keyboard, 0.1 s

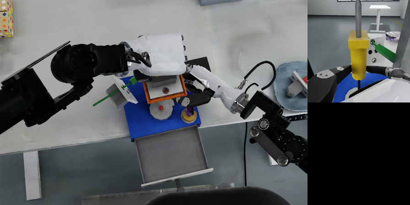R 38 1008 329, -97 14 -22, -22 1 98, 21, tips -15 123 191, -16 172 200, -26 128 150, -48 134 144, -69 139 137. L 21 877 320, 6 98 -19, 97 -2 23, 51, tips 57 120 194, 59 192 202, 60 136 146, 80 139 136, 101 145 128. Camera 1181, 0 96 29, 100 0 0

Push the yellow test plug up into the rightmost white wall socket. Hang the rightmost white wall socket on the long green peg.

R> a2 r1 s1 x19 L> x17
